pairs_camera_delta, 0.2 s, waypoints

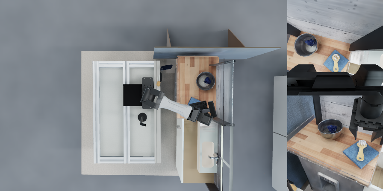R 311 85 1882, 40 -17 90, 26 96 6, 48. Camera 1983, -2 3 -100

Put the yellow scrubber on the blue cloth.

done
